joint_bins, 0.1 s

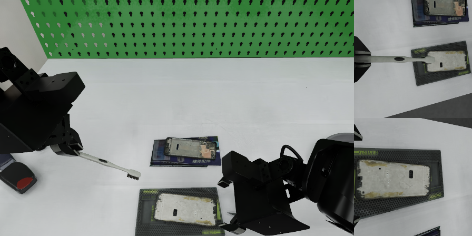R joints -24 -48 57 -115 -13 41 42, 351 -85 53, 6 59 -81, 99 -12 -1, 96. L joints -42 65 -50 -113 5 31 -80, 412 240 207, -6 -33 -94, -98 18 0, 10. Camera 131 26 580, 70 -2 -71, -2 -100 1

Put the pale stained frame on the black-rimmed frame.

123 135 132 126 131 140 128 227 128 128 128 128 128 128 128 7
